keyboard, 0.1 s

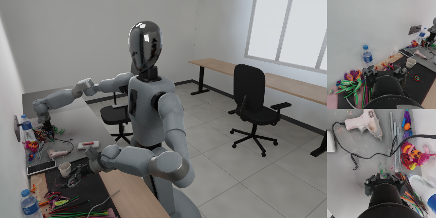R -866 897 1380, -3 99 14, -97 0 -23, 23. L -481 753 782, -85 53 5, 6 0 100, 90. Camera 927, 0 42 91, 100 0 0

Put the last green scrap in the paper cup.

R> d1 f1 s1
